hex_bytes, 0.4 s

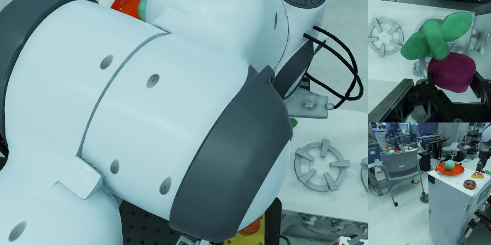R 161 870 405, 1 100 -4, -100 1 5, 51. Camera 1210, 0 92 39, 100 0 0

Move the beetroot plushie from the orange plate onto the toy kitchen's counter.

7FE806A408057EE80BE2A
